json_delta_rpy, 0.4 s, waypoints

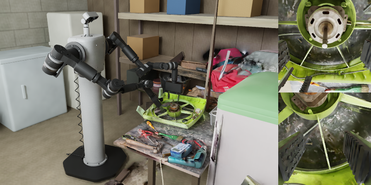R 554 159 113, 42 40 -81, 57 -82 -11, 44. L 637 242 177, 1 1 -100, 98 -21 0, 80. Camera 1031 -1677 936, -32 88 -34, 94 34 0

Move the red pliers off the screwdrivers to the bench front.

{"right": {"position": {"x": -1.9, "y": -2.9, "z": 13.6}, "rotation": {"roll": -2.0, "pitch": 3.0, "yaw": -2.6}}, "left": {"position": {"x": -0.4, "y": -2.7, "z": 13.4}, "rotation": {"roll": -0.3, "pitch": -0.1, "yaw": 0.2}}}
